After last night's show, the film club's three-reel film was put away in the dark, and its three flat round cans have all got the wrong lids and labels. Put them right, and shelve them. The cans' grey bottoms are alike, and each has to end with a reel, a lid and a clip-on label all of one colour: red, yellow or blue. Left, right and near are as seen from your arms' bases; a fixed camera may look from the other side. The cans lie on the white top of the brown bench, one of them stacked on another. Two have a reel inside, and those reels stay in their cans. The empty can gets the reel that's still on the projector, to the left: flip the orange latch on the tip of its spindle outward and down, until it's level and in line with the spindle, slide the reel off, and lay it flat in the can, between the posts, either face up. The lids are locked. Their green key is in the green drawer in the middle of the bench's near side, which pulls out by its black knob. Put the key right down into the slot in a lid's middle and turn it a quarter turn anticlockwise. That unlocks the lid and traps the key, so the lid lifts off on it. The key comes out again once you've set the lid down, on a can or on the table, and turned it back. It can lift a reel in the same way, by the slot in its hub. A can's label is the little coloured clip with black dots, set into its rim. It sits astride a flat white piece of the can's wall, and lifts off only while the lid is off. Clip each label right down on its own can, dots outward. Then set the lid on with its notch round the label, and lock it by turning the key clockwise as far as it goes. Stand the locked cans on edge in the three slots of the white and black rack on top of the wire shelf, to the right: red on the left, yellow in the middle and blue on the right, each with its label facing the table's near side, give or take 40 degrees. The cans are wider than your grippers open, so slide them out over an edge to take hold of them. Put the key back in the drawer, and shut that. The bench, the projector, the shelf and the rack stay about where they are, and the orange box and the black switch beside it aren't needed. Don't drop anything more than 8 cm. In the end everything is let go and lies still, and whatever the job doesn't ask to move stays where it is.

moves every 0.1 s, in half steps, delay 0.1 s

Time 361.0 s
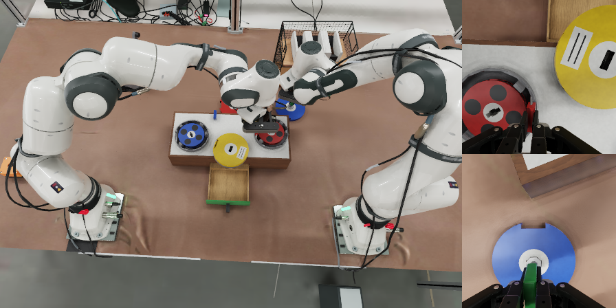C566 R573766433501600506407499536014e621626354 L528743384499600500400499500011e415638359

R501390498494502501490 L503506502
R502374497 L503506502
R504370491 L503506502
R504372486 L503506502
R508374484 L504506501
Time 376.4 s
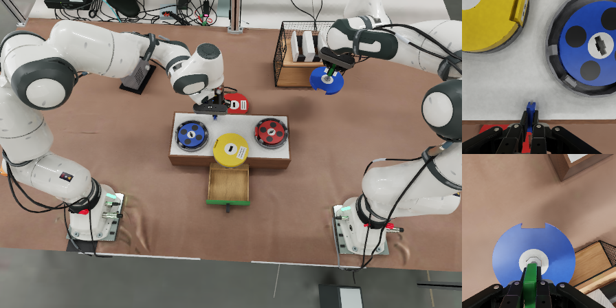C566 R604723439500600500412500547014e626614331 L486748405500600500400500505011e392622356

L497396498
L468404479
L442424461497498501490
L428450452
L411472443496498502490
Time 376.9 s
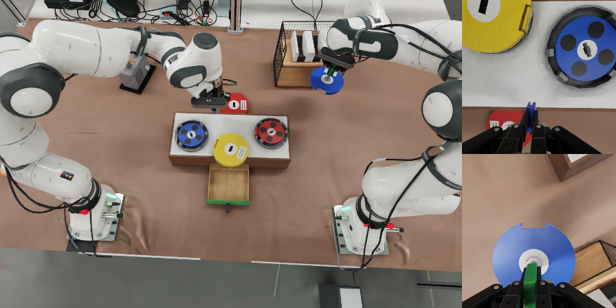C566 R604723439500600500412500547014e626614331 L485736404501600502400501503011e388618348

L404484439
L407486441497498501490
L408486444501498498490
L408486444501496498490
L410484447
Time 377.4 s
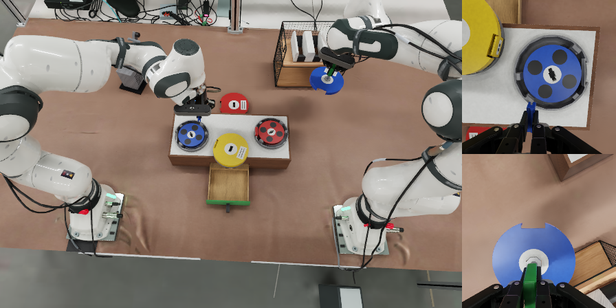C566 R604723439500600500412500547014e626614331 L470735394498600499400498500011e382612332

L410484447502498497490
L412484449503498495490
L419484449503498495490
L443482460
L457494467502500494490
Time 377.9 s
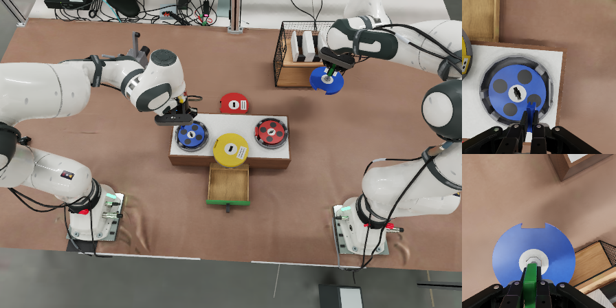C566 R604723439500600500412500547014e626614331 L454735385497600500400497496011e377611315

L470506473500502493490
L476514475499502494490
L483512479497504493490
L494510484497504493490
L502508487498504492490
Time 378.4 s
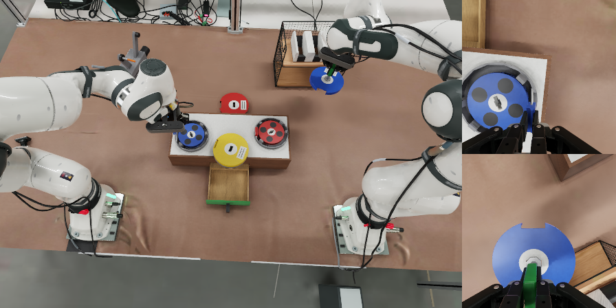C566 R604723439500600500412500547014e626614331 L447739382497600501400497494011e374611308

L507506490498504492490
L508508488497504493490
L509510489497504493490
L512512489496504495490
L514512490496504495490
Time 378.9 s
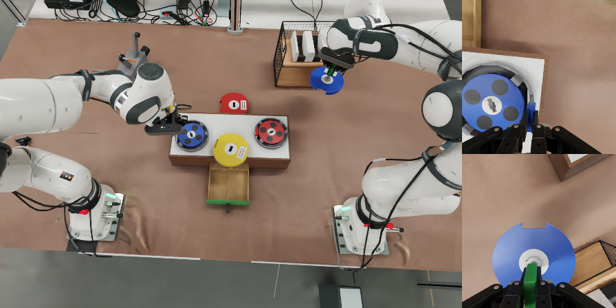C566 R604723439500600500412500547014e626614331 L445741382497600502400498494011e374611308

L515508488496504495490
L517506489494504494490
L518504491493504496490
L518502491493504496490
L518502491493504496490
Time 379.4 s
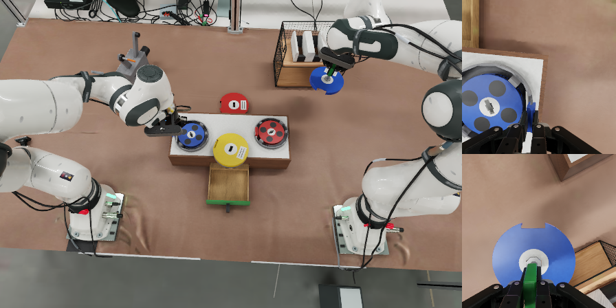C566 R604723439500600500412500547014e626614331 L445742382498600503400498494011e374611308

L518502491493504496490
L518502491493504496490
L516500494496504495490
L513498499
L509498501
L504498501
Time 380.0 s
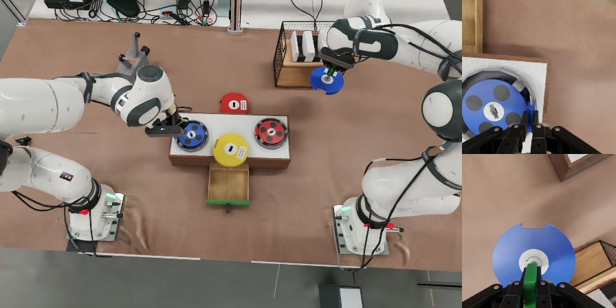C566 R604723439500600500412500547014e626614331 L447743380500600501400500496011e374611309

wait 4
L497502501
L497506501500498500490
L497506501
L497504501
L497504501
L497502501
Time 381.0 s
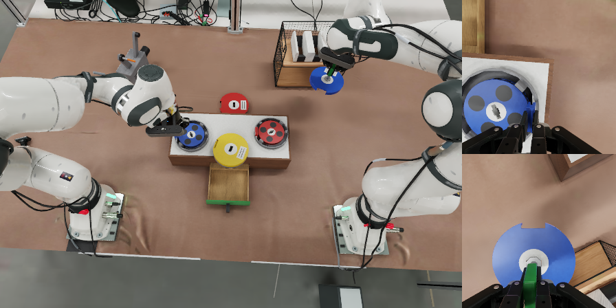C566 R604723439500600500412500547014e626614331 L448743380500600500400500496011e374611310

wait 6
L497510501
L497516501
L498516499
L498518499
L500518500
L500516500
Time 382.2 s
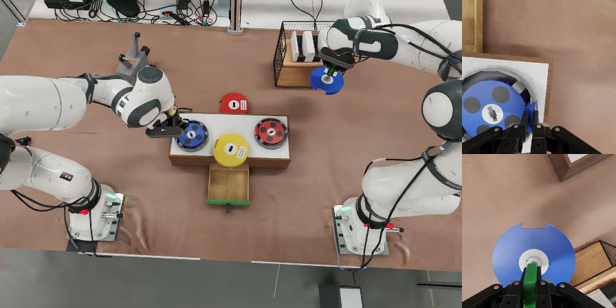C566 R604723439500600500412500547014e626614331 L447746380501600500400501496011e375611312

L500518500
L499518502
L499514502
L499510502
L499510502
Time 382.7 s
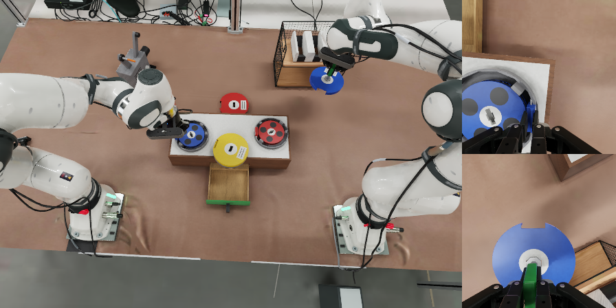C566 R604723439500600500412500547014e626614331 L447747380501600500400501495011e376611313

L499510502
L499510502
L499510502
L499510502
L499510502
R476500489500506500490 L499506502
R454500479501512498490 L497504501
R428500467501516498490 L497504501502500504515
R416500456501518498490 L497504501502500504515
R412498449501520498490 L497504501502500504515
R439498457501514498490 L497504501502502504506
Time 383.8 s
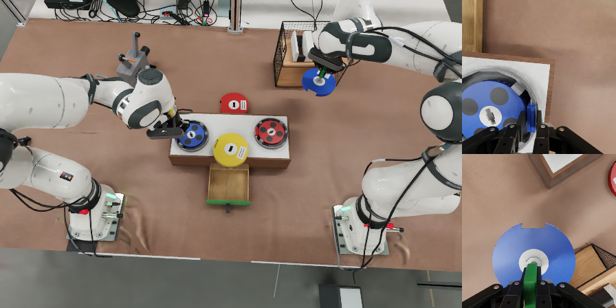C566 R593723436500600500417500555014e625614330 L447748380501600500400501495023e376611313

R445496456501514498490
R444496453501516498490 L497502501
R433494449501520498490 L496502502
R446494452501516498490 L496502502
R441494449501516498490 L496488502
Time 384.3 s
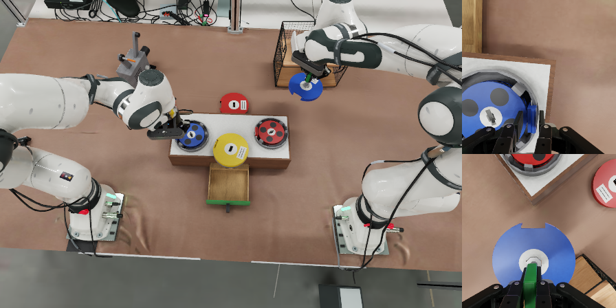C566 R579724431500600499423500564014e623614330 L448748380501600500400501495026e376611313

R439492447501518498490 L496474502
R431492445501520498490 L496460502
R447492450501514498490 L496460502
R444492451502514497490 L491436506
R441492451502518497490 L486418510
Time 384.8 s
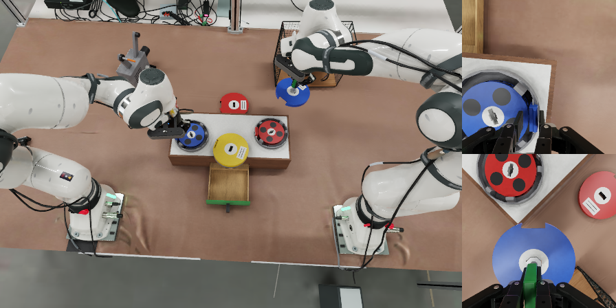C566 R565724424500600499430500572014e620614329 L448746380501600500400501495026e375611313

R432492450502520497490 L482400512502498501500
R448492458502514497490 L484410509
R444492461502514497490 L472422520503500499500
R441492463502516497490 L459436533502498501500
R428494460501520498490 L447442547500496500500
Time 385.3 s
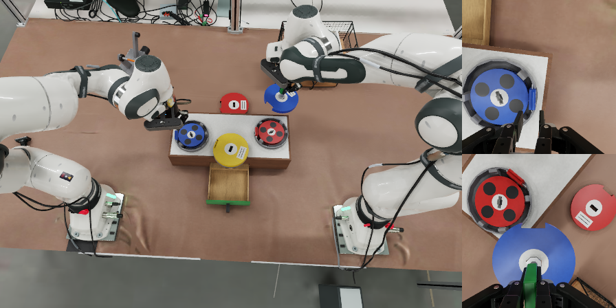C566 R553723417500600500439500579014e618614327 L446736384500600501400500491026e372611307

R443496467499514497490 L453452541
R436500467499514497490 L449450548500498500500
R433502467499516497490 L446448553501496503500
R421502464498518499490 L440444558501496503500
R436504470498514499490 L450448546
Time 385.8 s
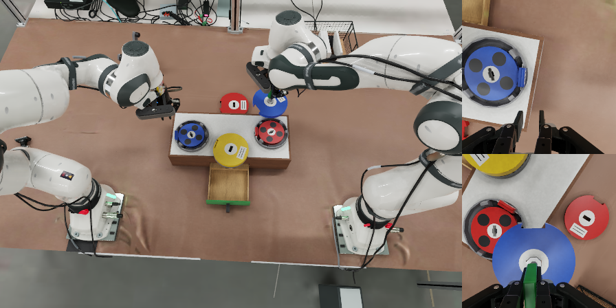C566 R540722410501600501449500586014e616615328 L439731393501600500401501485026e371611307

R432502469498514499490 L450448546501498503500
R430502468498516499490 L447446547501498503500
R419502463498518499490 L440444554501496503500
R434502468497512498490 L450450543
R431504466498514496490 L448450545501498503500
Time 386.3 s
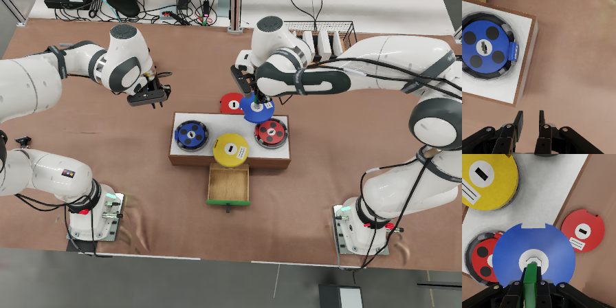C566 R527722404501600501459499591014e613616332 L431726403500600500402500479026e371611308

R427504466499516497490 L449450548499498502500
R417504462499518497490 L445446554499496502500
R433504467498512499490 L454454544
R429504465498512499490 L453456546499498502500
R427502466498516499490 L452458550496498502500
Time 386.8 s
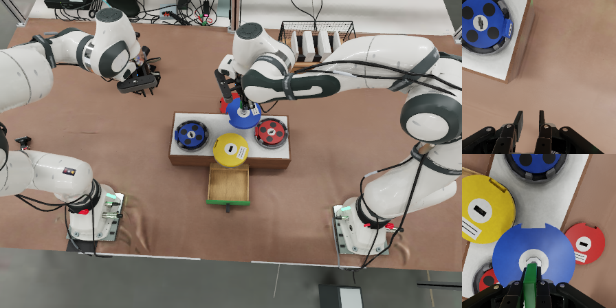C566 R514722398501600501469499595014e609619337 L422721412501600502404501472026e371611309

R417502462499518497490 L448456557496498502500
R431504466499512497490 L458462549
R427504466498512496490 L458462552494498501500
R424506466498514496490 L456462555494498501500
R418504465499516497490 L451460559496496502500
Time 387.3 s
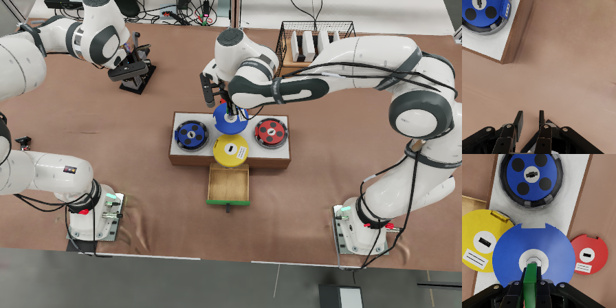C566 R501722391502600501479500598014e604623341 L414716421500600502406501467026e371611312

R429506470498514499490 L458464549
R437508472499512497490 L461466544494500501500
R448506477499510497490 L467468538494502501500
R453504481501508498490 L470468535494502501500
R457504481501506498490 L473470530
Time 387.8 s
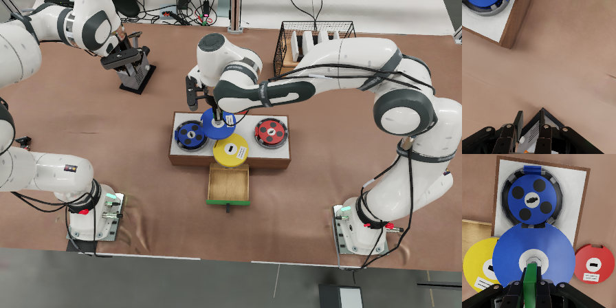C566 R489722386502600500489500599014e597628345 L408712430500600502408501462026e371610317

R464504481502506497490 L476472525496504502500
R471504483 L478474519
R474504485 L479476517496504502500
R476504486502502497490 L480476516
R476504486 L480476516
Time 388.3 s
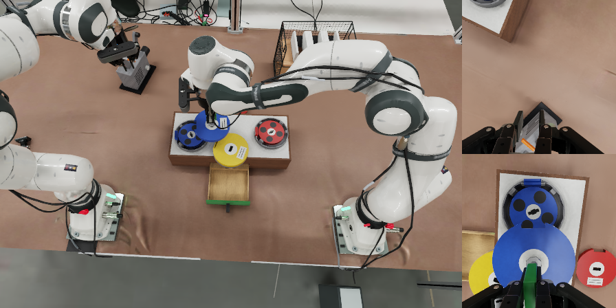C566 R484722384502600500494500600014e594630346 L405710434500600502408501460026e371610320

R477504485502502497490 L480476516496504502500
R480504487 L483478511496504502500
R486504488 L486480507496506502500
R491504492 L488482504496506502500
R496504492 L489482502496506502500
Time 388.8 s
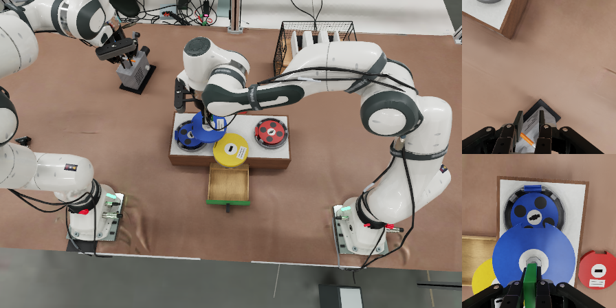C566 R481722383502600500496500600014e592632346 L403709436500600502409501459026e371610321

R496504492 L490482501496506502500
R496504492 L490482501496506502500
R494504491 L492484502497506501500
R494502494 L495490504
R498502496 L499498502
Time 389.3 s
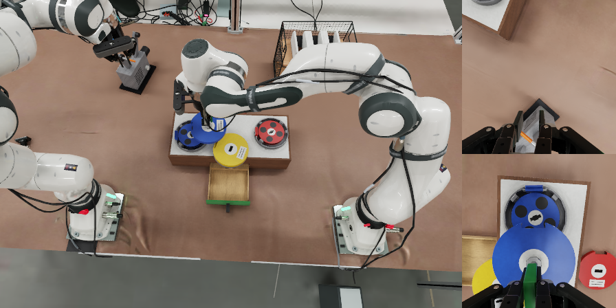C566 R481722382503600501495499600014e591632345 L402707436500600500408500460026e371610322

R502500501 L500502500
R502500504
R502500504
hold
hold
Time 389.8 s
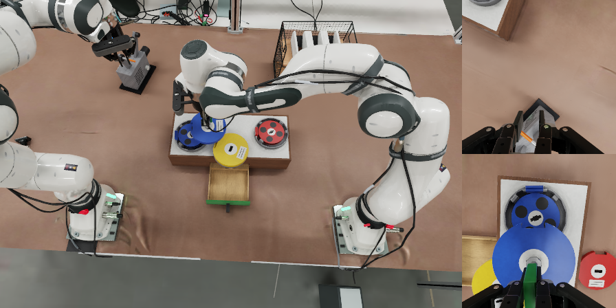C566 R480722382503600501495499600014e590633345 L402707436500600500408500461026e371610322

hold
R481506499
R462510499498500499490
R433518499498498496490
R416524497
R410528498
R431524500
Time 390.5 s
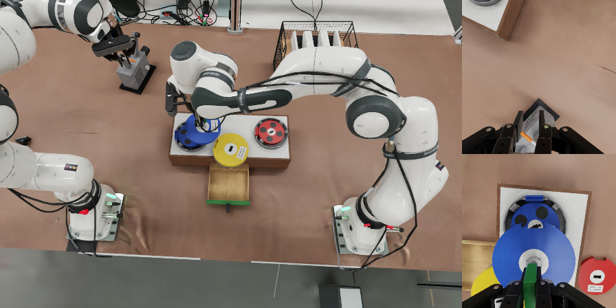C566 R473724382505600501494499600014e584638347 L402707436500600500408500461026e371610322

R445524504498500499490
R458520506
R462516506
R466512501501500498490
R475512498
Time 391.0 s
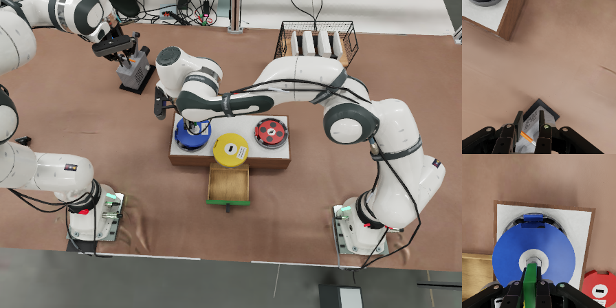C566 R465729382507600500494500600014e575649348 L402707436500600500408500461026e371610322

R482514498
R488514499
R493508500
R493508500
R491510499
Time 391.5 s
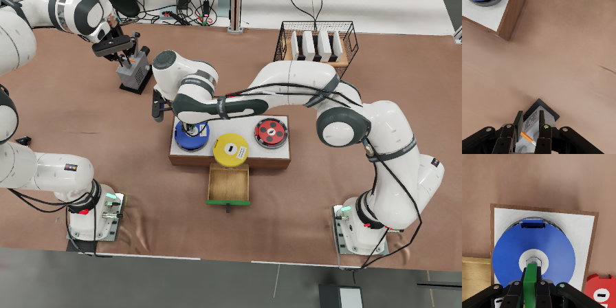C566 R463733382508600500494500600014e572653348 L402707436500600500408500461026e371610322

R491510499
R491508499
R489504498
R489502498
R489502498
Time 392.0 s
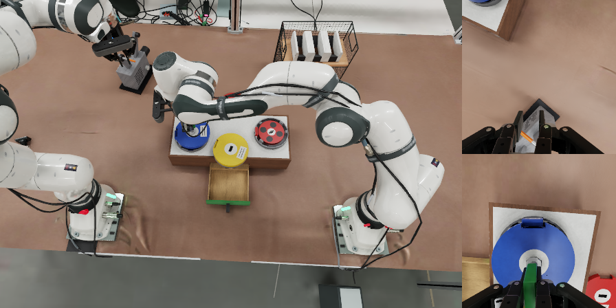C566 R464734383509600500494501600014e572653348 L402707436500600500408500461026e371610322

R489502498
R489502498
R492502497
R496500499
hold
hold
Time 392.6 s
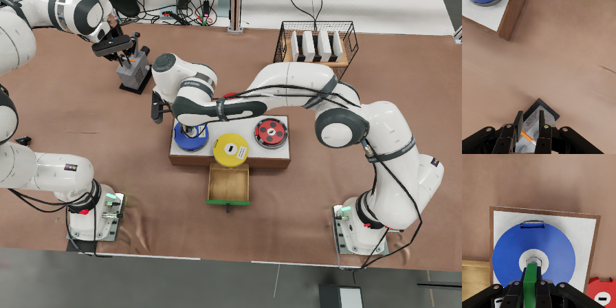C566 R462734382507600501494500600014e572653348 L402707436500600500408500461026e371610322

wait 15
R503506499
R503512499
R503512499
R503516499500486500490
R503518499500472500490
R501518498499490502490
R501516498497514501490
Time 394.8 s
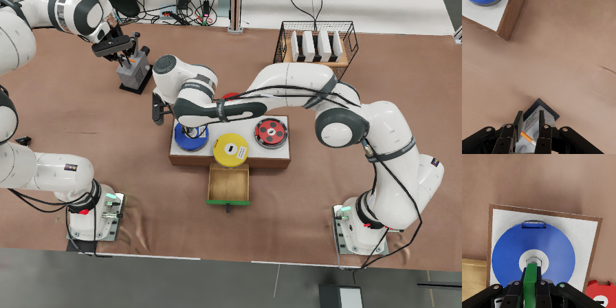C566 R462736382507600502489499599014e572653348 L402707436500600500408500461026e371610322

R503516499497530501490
R503516499497540501490
R503518499497514501490
R504518498497486501490
R504518498497482501490
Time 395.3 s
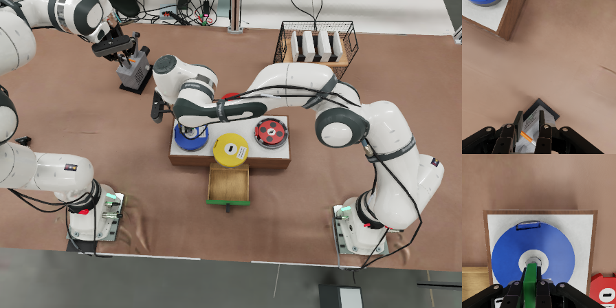C566 R462736382507600501501498600014e572653348 L402707436500600500408500461026e371610322

R504518498497486501490
R504518498497490501490
R504518498497492501490
R504518498497494501490
R504518498
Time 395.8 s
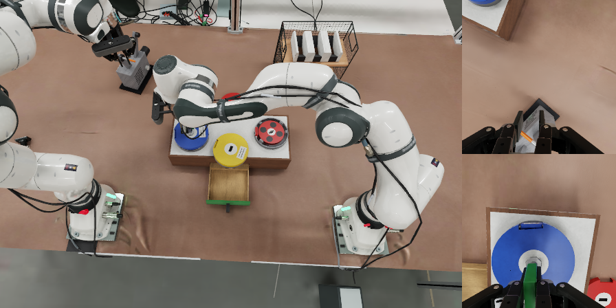C566 R462736382506600502495499600014e572653348 L402707436500600500408500461026e371610322

R504518498
R504518498
R504518498
R502516482
R502516465
R499514447
R500508431
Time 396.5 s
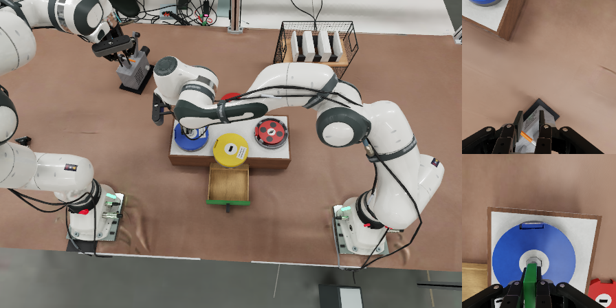C566 R462736382506600502494498600014e572652348 L402707436500600500408500461026e371610322

R499506418
R499506411495502497490
R500506423495502497490
R499504432495502497490
R500504442494504498490
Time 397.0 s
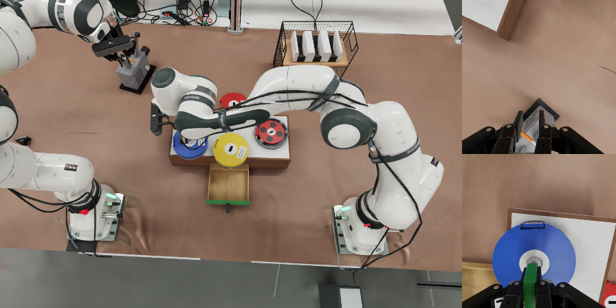C566 R461736372506600503492497600014e573649345 L402707436500600500408500461026e371610322

R499504447494504498490
R500502450493504500490
R499502451494504501490
R499502458494504501490
R500502464494504498490
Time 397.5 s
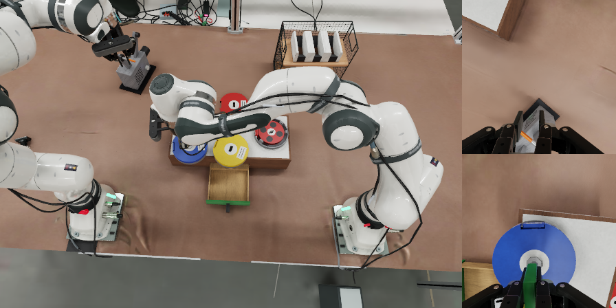C566 R461736368506600503492497600014e573648344 L402707436500600500408500461026e371610322

R499502468494504498490
R500502471494504498490
R499506476494514498490
R501510481493524500490
R501514484493528500490
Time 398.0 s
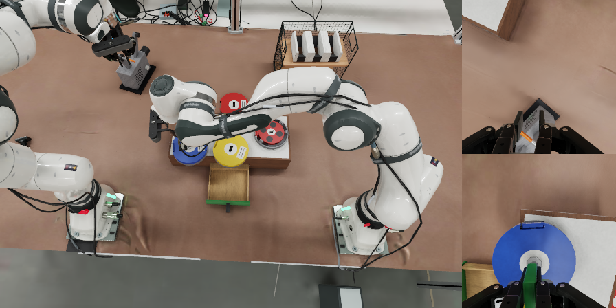C566 R461736367506600503495497600014e573647344 L402707436500600500408500461026e371610322

R501514484493560500490
R501514484493590500490
R501514484493610500490
R499514483496618499490
R501514481496622499490
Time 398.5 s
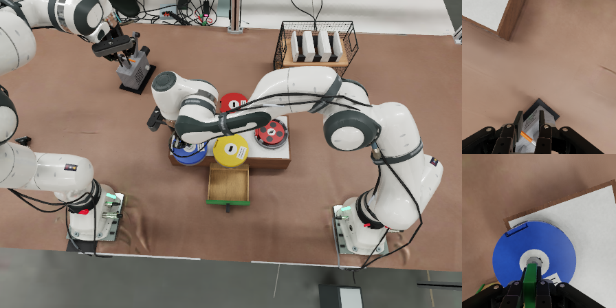C566 R461736367506600499542499591014e574646343 L402707436500600500408500461026e371610322

R501514481497622501490
R501514481497624501490
R499514480496624499490
R499514480496624499490
R499514480496624499490
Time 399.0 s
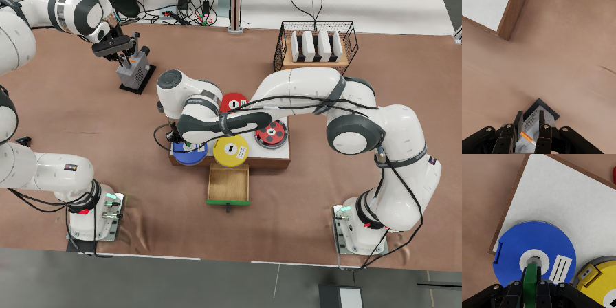C566 R461736367502600495595499531014e575643340 L402707436500600500408500461026e371610322

R499514480496586499490
R500514478496548499490
R499512480494522501490
R499512483494510501490
R500512486496506499490
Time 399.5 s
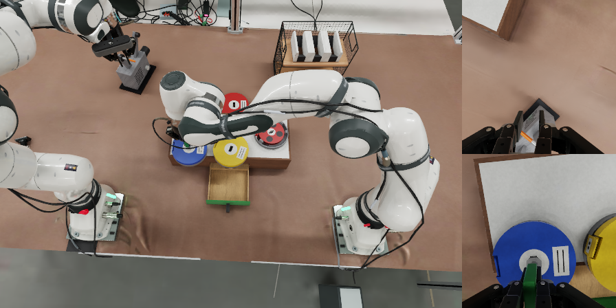C566 R461736366500600495599500489014e575641338 L402707436500600500408500461026e371610322

R500512486496504499490
R500512486
R500512486
R499488490
R500464493
R509438508496500499490
R517412525496498499490
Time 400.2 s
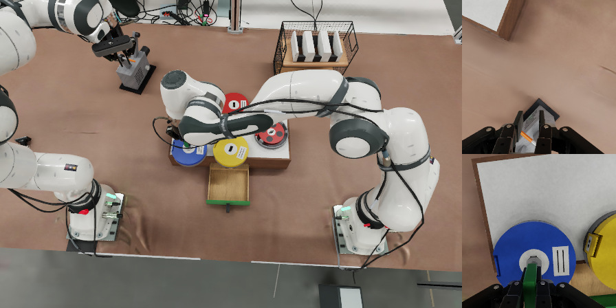C566 R461736366499600494599500487014e576640338 L402707436500600500408500461026e371610322

R533420551496496499490
R544440570496494499490
R552466580496492499490
R542486559496492499490
R543494555494492498490
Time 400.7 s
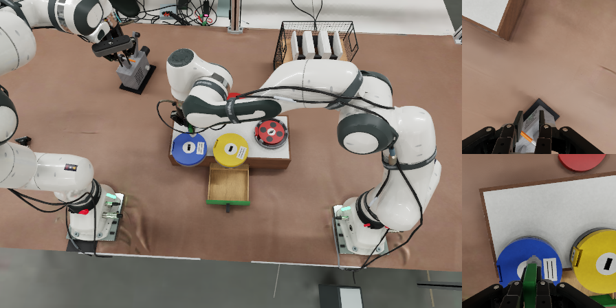C566 R467726377499600494599501487014e580637339 L402707436500600500408500461026e371610322

R546492554496492499490
R552488563496492499490
R543486548496492499490
R545484552497492501490
R546484554497492501490
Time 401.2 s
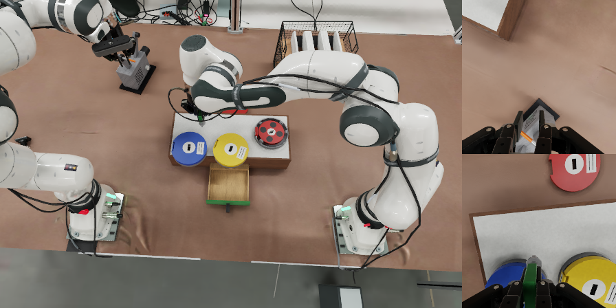C566 R475727389499600493599500488014e583636343 L402707436500600500408500461026e371610322

R552484563497490501490
R540484548497492501490
R542484552497492501490
R544484556497492501490
R551484565496492499490
